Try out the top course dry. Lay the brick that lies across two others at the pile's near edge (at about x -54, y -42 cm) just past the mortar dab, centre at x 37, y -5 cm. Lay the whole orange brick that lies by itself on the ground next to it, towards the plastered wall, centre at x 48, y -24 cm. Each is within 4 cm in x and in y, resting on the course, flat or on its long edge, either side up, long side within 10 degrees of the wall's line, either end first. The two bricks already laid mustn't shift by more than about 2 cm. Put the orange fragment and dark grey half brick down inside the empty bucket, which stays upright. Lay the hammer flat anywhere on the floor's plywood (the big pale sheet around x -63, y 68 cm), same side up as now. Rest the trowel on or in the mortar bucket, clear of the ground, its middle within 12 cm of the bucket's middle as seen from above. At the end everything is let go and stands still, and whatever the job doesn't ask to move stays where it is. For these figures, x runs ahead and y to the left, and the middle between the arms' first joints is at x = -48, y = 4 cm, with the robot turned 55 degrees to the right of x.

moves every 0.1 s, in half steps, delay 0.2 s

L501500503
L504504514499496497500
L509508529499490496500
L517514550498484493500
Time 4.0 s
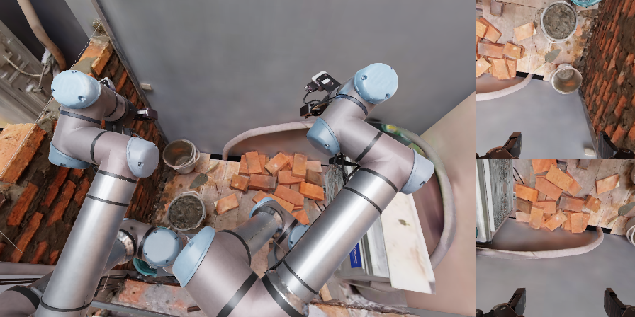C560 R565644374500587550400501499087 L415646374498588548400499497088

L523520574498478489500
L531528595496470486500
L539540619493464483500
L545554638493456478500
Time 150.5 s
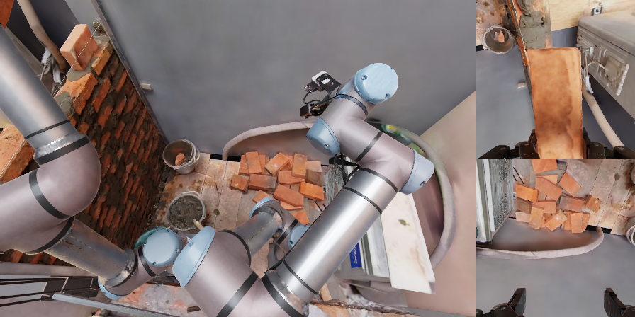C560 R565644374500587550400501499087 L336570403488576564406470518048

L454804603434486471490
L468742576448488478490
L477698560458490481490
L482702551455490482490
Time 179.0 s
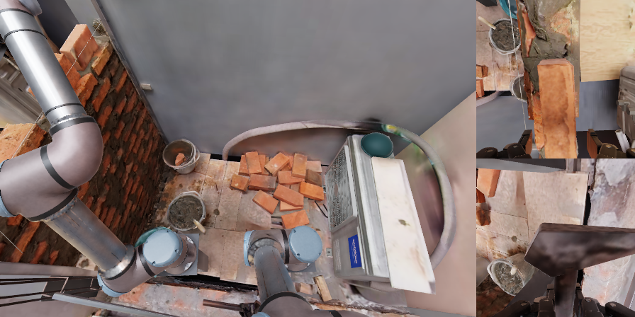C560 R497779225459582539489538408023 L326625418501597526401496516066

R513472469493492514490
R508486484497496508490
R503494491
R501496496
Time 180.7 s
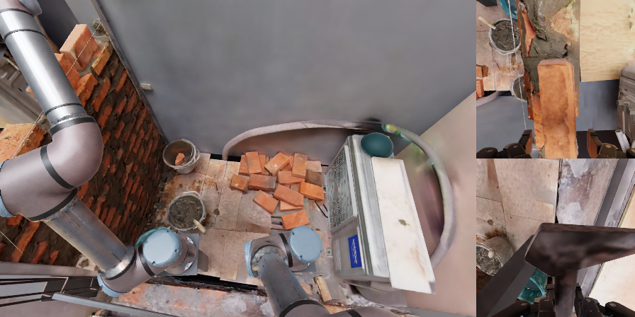C560 R502779204449581528494529405023 L326625418501597526401496516066

R521652285482486492490
R515626327486488493490
R513656310484486492490
R509684302481486493490
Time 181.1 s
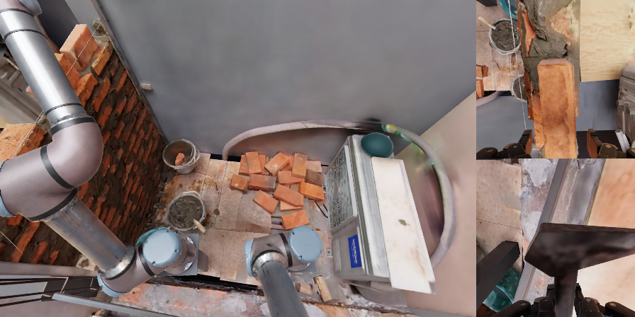C560 R506796176451585519500522402023 L326625418501597526401496516066

R506652343485488495490
R504678336480486495490
R497696342480486495490
R492718345479484495490
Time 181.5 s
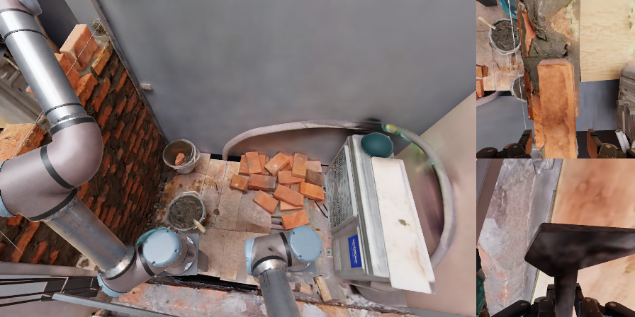C560 R507815154452587510506515401023 L326625418501597526401496516066

R492676383482488496490
R488678399482488496490
R486670417484488499490
R486666430484488499490
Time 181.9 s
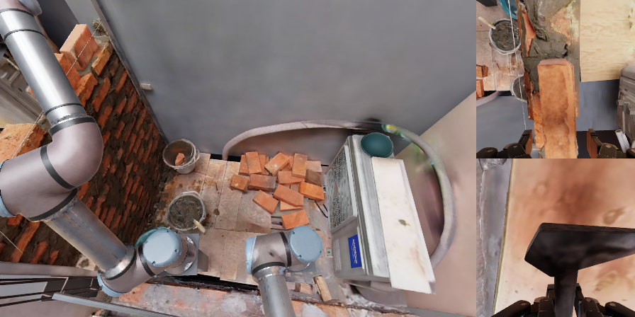C560 R507835138454589501512508401023 L326625418501597526401496516066

R485648444485490499490
R488616462489492501490
R491576478494494500490
R493546489
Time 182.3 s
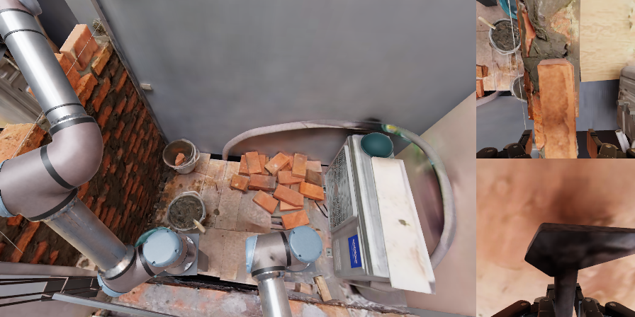C560 R506854129454589493516501401023 L326625418501597526401496516066

R495524496
R498514499
R497508501
R499506502
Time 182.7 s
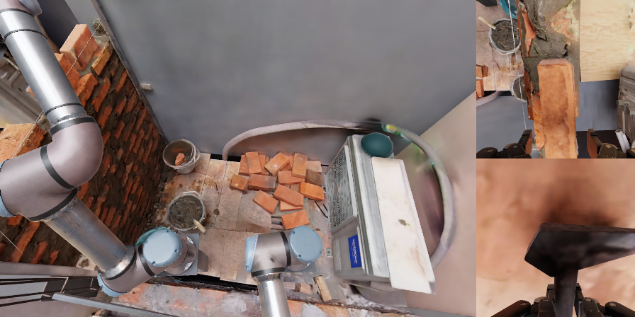C560 R505861127454588491518499402023 L326625418501597526401496516066

R499504504
hold
hold
hold
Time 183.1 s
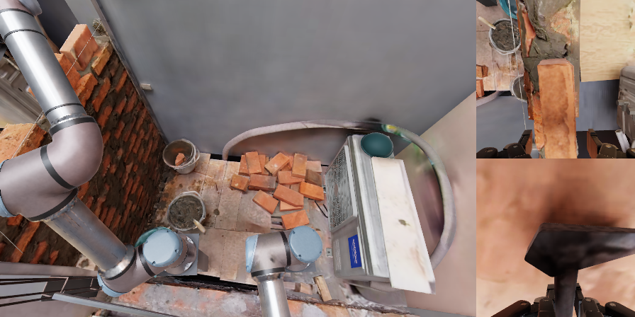C560 R505862127454588490518499402023 L326625418501597526401496516066

hold
R499512502
R500522500
R500534500
R501542496
R501546498
R501546498
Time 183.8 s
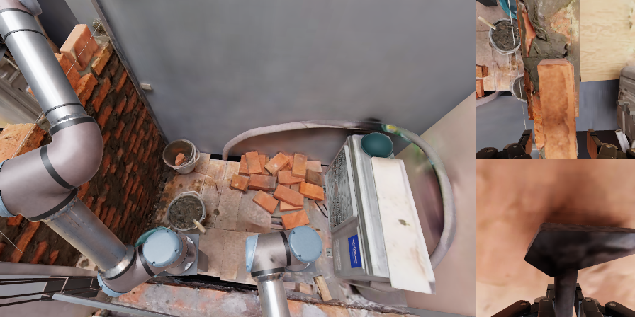C560 R504864127455589491518499402023 L326625418501597526401496516066

R501534498500500500527
R501524498500500500527
R501512498500500500527
R501506498500500500527
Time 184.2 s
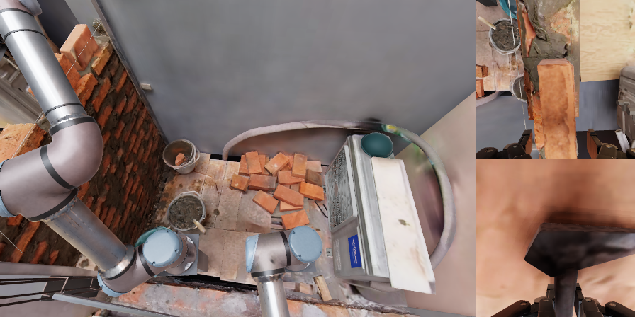C560 R504869127455589491518499402023 L326625418501597526401496516066

R501504498500500500521
R501502498500500500505
hold
hold
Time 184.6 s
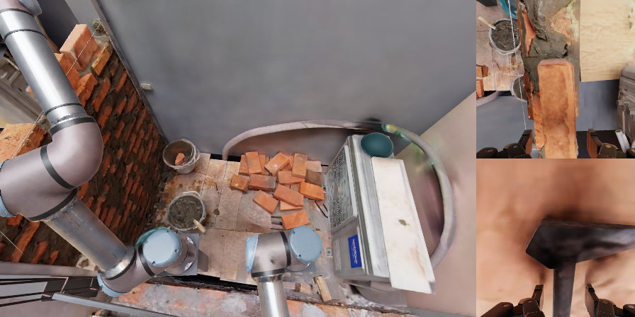C560 R504870127455589490518499402050 L326625418501597526401496516066

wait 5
R500488500500500500509
R500476500500500500509
R500464500500500500509
R501454498500500500509
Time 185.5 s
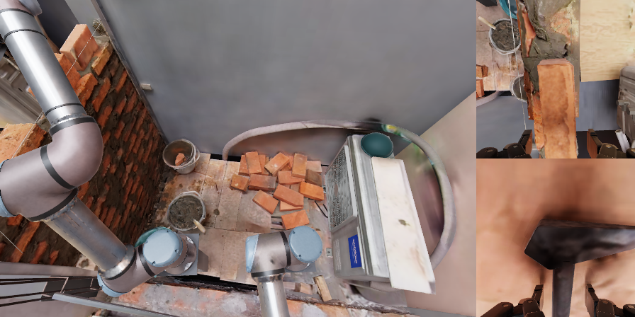C560 R504870127455589491518499402050 L326625418501597526401496516066

R501450498
R501460498
R501460498500500500529
R501458498500500500529
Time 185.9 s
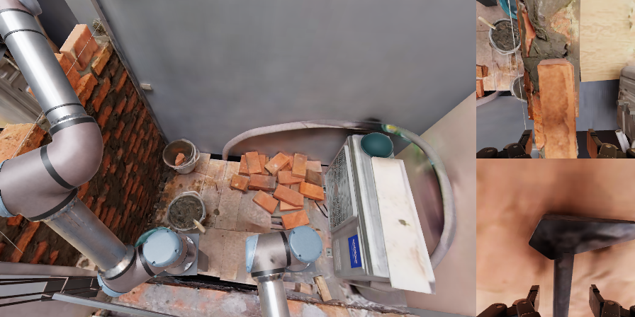C560 R504865127455589491518499402059 L326625418501597526401496516066

R501454498500500500529
R501450498498500499529
R501448498498500499516
R501460498
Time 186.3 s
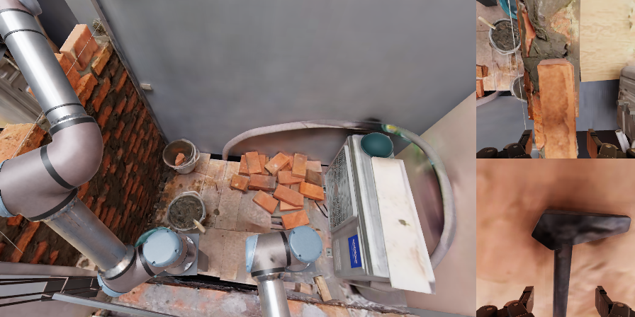C560 R504861127454589491518499402079 L326625418501597526401496516066

R501470498
R501482498
R501490498
R501494498
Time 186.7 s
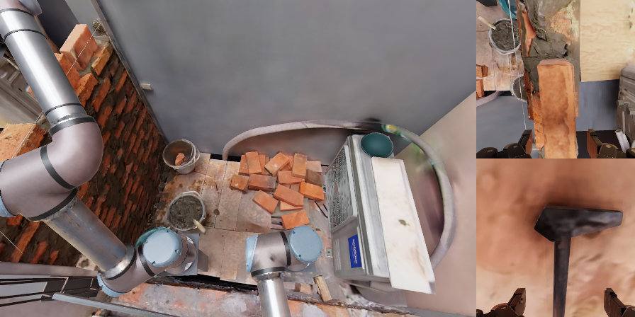C560 R505856127455589490518499402088 L326625418501597526401496516066

R499496497
R499496497
hold
hold
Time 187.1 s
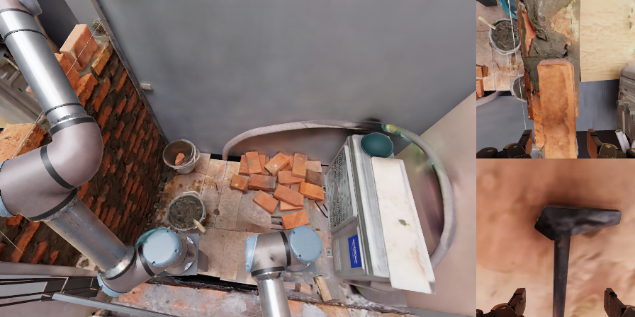C560 R505856127455589490518499402088 L326625418501597526401496516066

hold
hold
hold
hold
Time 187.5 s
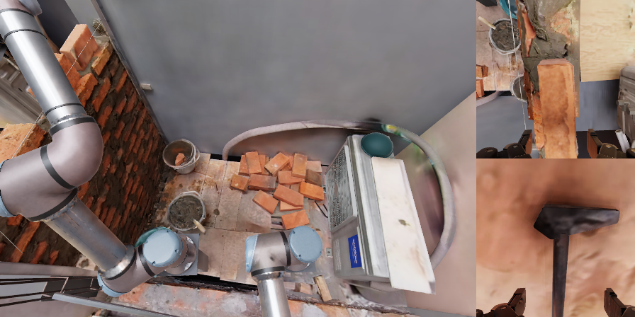C560 R504855127455589490518498402088 L326625418501597526401496516066

hold
hold
hold
hold
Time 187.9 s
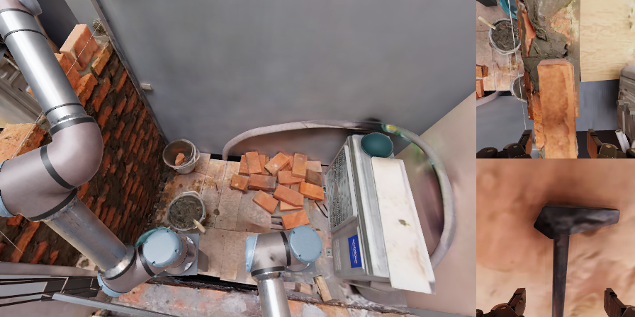C560 R504855127455589490518498402088 L326625418501597526401496516066

hold
hold
hold
hold
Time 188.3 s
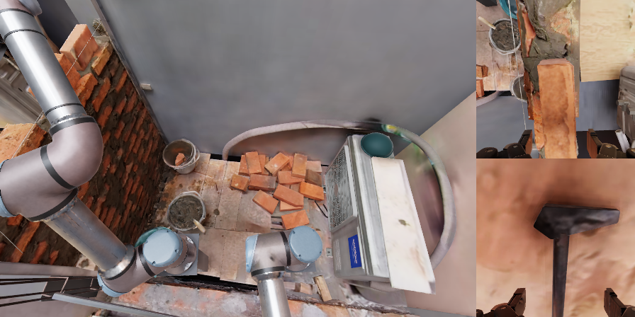C560 R504855127455589490518498402088 L326625418501597526401496516066

hold
hold
hold
hold
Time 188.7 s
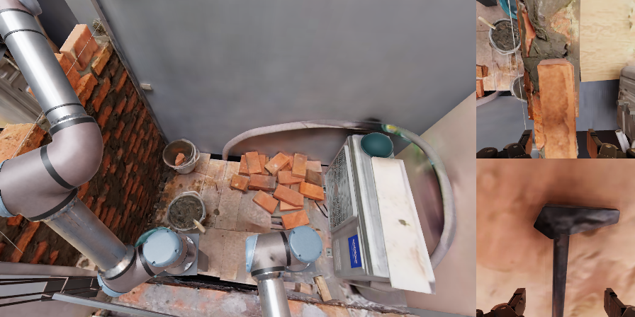C560 R504855127455589490518498402088 L326625418501597526401496516066

done
